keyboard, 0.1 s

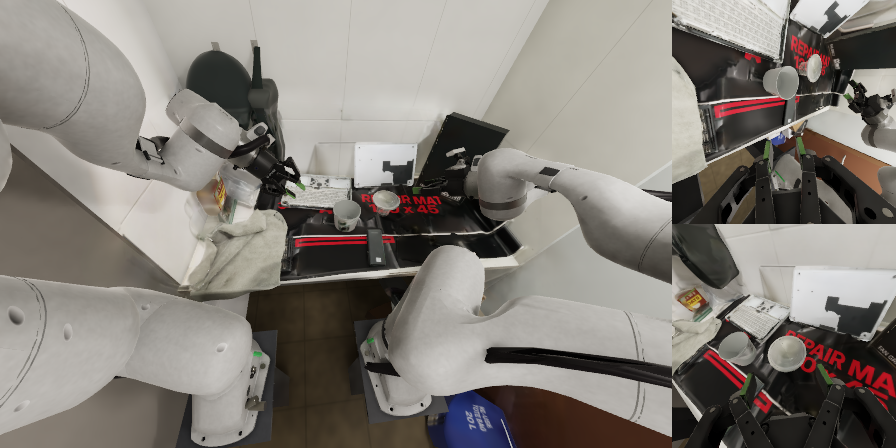R 336 506 614, -62 56 55, 72 15 68, 88. L -97 454 507, 67 74 7, 72 -66 22, 39. Camera 719, 4 77 64, 100 -5 0

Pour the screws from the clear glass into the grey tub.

R> d3 f12 w4 i1 q2 j1 L> d9 f3 w2 l4 x12
